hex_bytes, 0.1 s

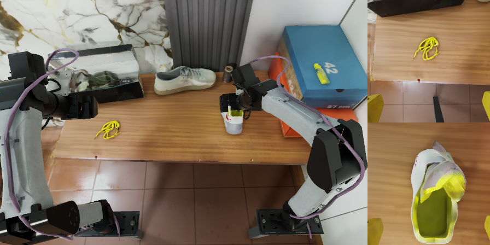R 188 710 496, -2 88 48, 100 -1 6, 94. L -333 539 368, -1 88 47, 100 0 3, 94. Camera 844, -2 86 51, 100 3 0

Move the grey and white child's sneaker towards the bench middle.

81680085880480D804000800800800800800800000
